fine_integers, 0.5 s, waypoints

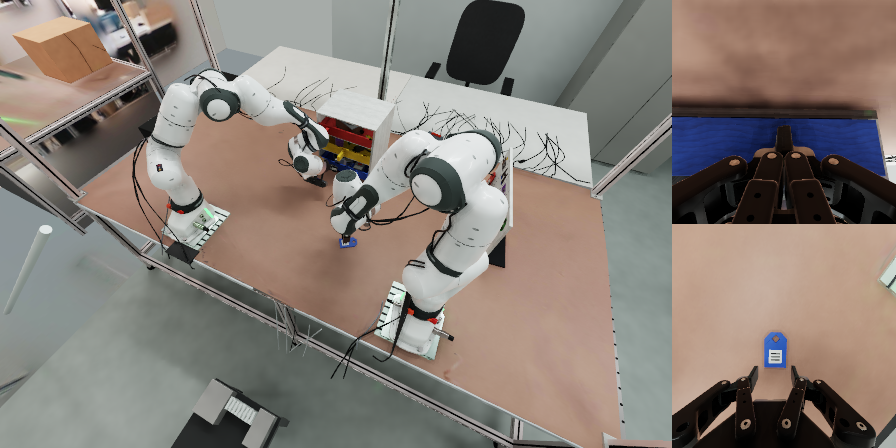R 159 -147 62, 0 -1 -100, -84 -54 1, 57. L 543 100 41, 76 -1 -65, 2 100 0, 0. Camera -466 -403 1069, 53 25 -81, 43 -90 0
15862,-14716,6248,27540,-14962,7,5681,54321,9960,4105,185,22761,-110,20

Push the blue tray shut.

15777,-14535,6248,27571,-14952,8,5709,56280,9557,4105,636,22733,-317,0
